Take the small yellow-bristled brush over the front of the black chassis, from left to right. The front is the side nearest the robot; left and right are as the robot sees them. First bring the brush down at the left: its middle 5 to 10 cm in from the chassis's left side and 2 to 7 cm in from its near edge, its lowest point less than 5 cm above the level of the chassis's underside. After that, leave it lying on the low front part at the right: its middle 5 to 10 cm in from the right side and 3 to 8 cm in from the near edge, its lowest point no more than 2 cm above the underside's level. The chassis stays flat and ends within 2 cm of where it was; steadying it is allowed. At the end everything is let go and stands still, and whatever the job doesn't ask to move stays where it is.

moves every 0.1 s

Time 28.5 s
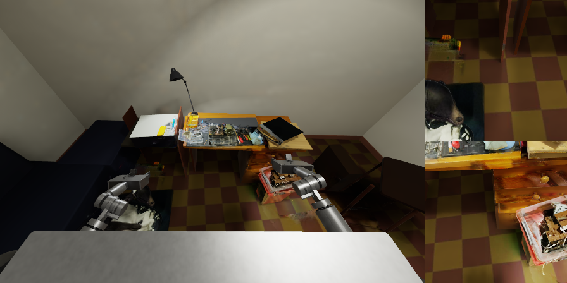C546 R598666371499564577600503499083e604633253 L402681358501566575600497501082e397636238 E500547

L496502491498497500500 B500500499
R504502499 L492502484497495499500
R504502499 L487504471494491497500
R503501499 L482506460491487497500
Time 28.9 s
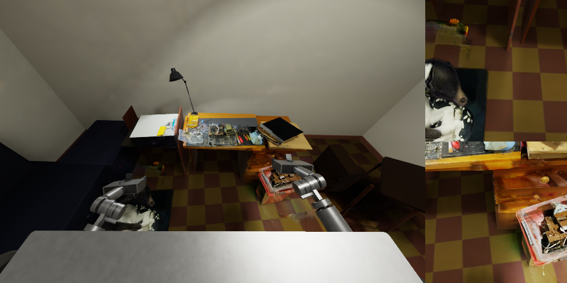C546 R598666371499564577600503499083e604633253 L397683348495572570599495512082e400636233 E500547

R503502499 L479508453489484497500
R503502499 L477509448487482496500
L477509448487482496500
L477509449488482496500
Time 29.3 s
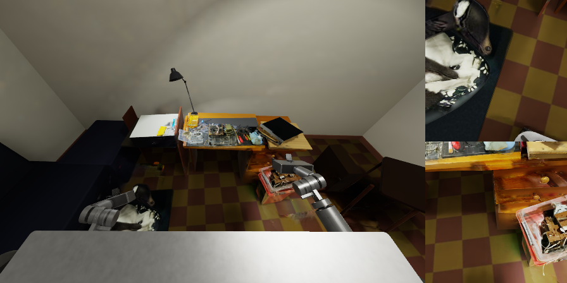C546 R598666371499564577600503499083e604633253 L386688324483585550592495540082e407636225 E500547

L478508452489483497500e498498486
L480507455490485497500e492498486
L484505465493491498500
L488504475496494499500
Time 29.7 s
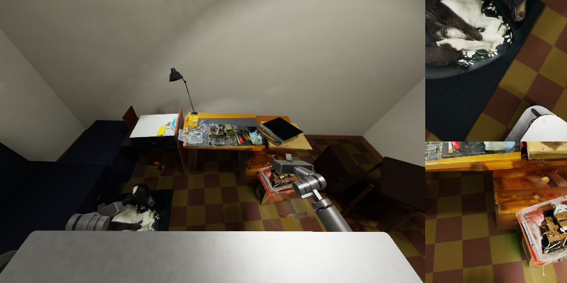C546 R598666371499564577600503499083e604633253 L378691306477591534582499557082e406635219 E500547

L494502488498497500500
hold
L500498502
L500498502
L500499502
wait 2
B505500495
B510500490
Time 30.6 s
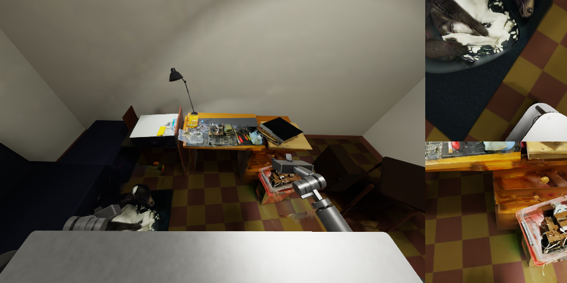C546 R598666371499564577600503499083e604633253 L377692303476592532581500559082e406634218 E500547

B515500486
B518500483
B519500482
B519500482
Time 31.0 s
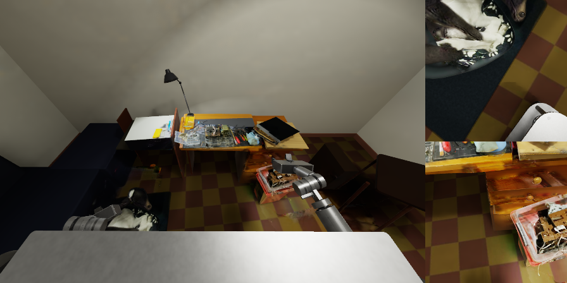C546 R598666371499564577600503499083e604633253 L377692303476592532581500559082e406634218 E500547

B519500482
B519500482
B519500482
B519500482
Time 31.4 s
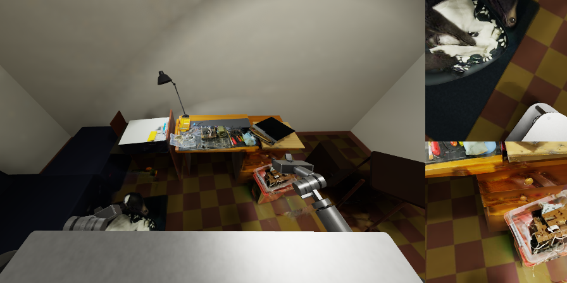C546 R598666371499564577600503499083e604633253 L377692303476592532581500559082e406634218 E500547

B519499482
B519499482
B519499482
B519499482
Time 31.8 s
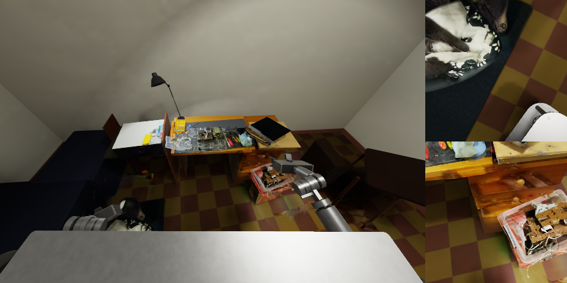C546 R598666371499564577600503499083e604633253 L377692303476592532581500559082e406634218 E500547

B519499482
B519499482
B519499482
B519499482
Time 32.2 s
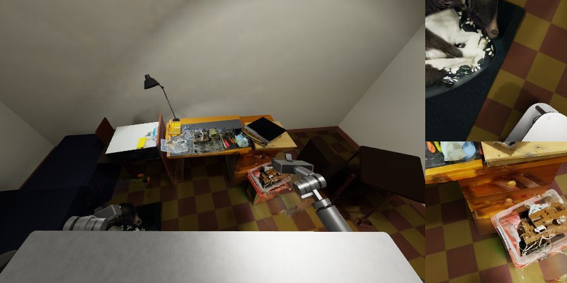C546 R598666371499564577600503499083e604633253 L377692303476592532581500559082e406634218 E500547

B519499482
B519499482
B519499482
B520499482
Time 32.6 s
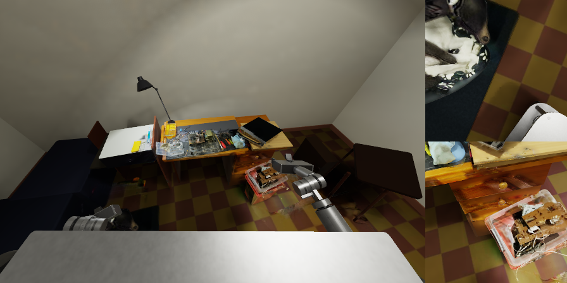C546 R598666371499564577600503499083e604633253 L377692303476592532581500559082e406634218 E500547

B520499482
B520500482
B519500482
B519500482
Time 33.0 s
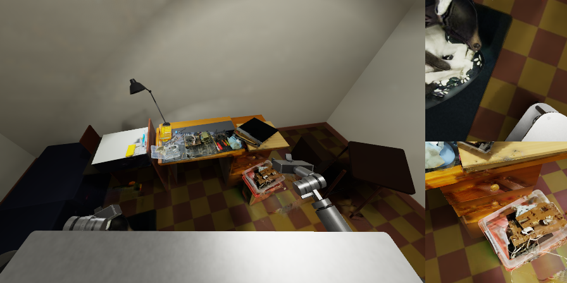C546 R598666371499564577600503499083e604633253 L377692303476592532581500559082e406634218 E500547

B519499482
B519499482
B520499482
B520499482
